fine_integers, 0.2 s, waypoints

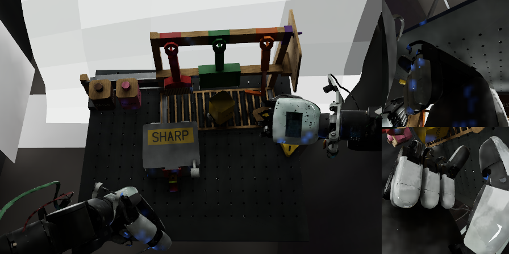R 510 -215 88, -5 14 -99, -9 -99 -13, 17, tips 52 100 73, 53 58 77, 28 80 14, 41 79 -2, 54 79 -14. L 275 58 85, -8 -94 -34, 60 22 -77, 39, tips 39 -107 75, 39 -41 77, 23 -73 15, 37 -72 0, 53 -72 -12. Camera 147 -12 851, 43 0 -90, -4 -100 -2
50997,-21478,8812,-30000,1254,870,1656,5182,10025,7262,5314,5839,7657,2755,7992,1418,4072,7893,-173,5421,7885,-1400,27472,5816,8514,8064,22042,-15976,3928,3864,-10687,7498,3864,-4130,7745,2330,-7267,1501,3749,-7243,44,5252,-7219,-1212

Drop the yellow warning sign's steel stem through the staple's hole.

51483,-22979,7300,-30081,1817,2980,2200,5187,9942,7238,5306,5908,7632,2760,7992,1424,4071,7893,-173,5417,7885,-1403,27509,6028,8392,7990,22147,-15901,4544,3871,-10621,7488,3866,-4193,7728,2328,-7267,1499,3749,-7243,44,5256,-7219,-1207
